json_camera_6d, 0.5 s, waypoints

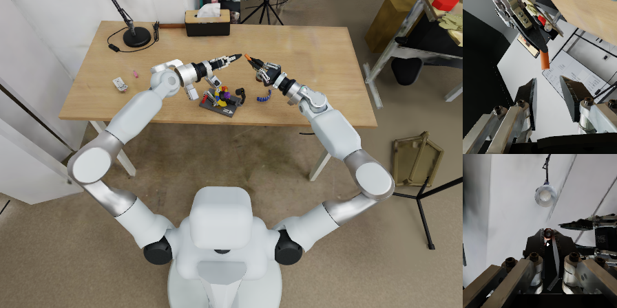R 74 -361 944, -80 -59 4, -59 80 -9, 11. L 23 -368 922, 84 -45 31, -44 -22 87, 26. Camera 877, 1 -48 -88
{"right": {"position": [0.074, -0.361, 0.944], "rotation": [-0.019, 0.099, 0.995, -0.594, 0.799, -0.091], "gripper": 0.011}, "left": {"position": [0.023, -0.368, 0.922], "rotation": [0.317, 0.866, 0.386, -0.444, -0.225, 0.868], "gripper": 0.026}}

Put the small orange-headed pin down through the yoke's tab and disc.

{"right": {"position": [0.062, -0.367, 0.938], "rotation": [-0.037, 0.063, 0.997, -0.572, 0.817, -0.072], "gripper": 0.000}, "left": {"position": [0.023, -0.368, 0.922], "rotation": [0.316, 0.866, 0.386, -0.444, -0.225, 0.867], "gripper": 0.025}}
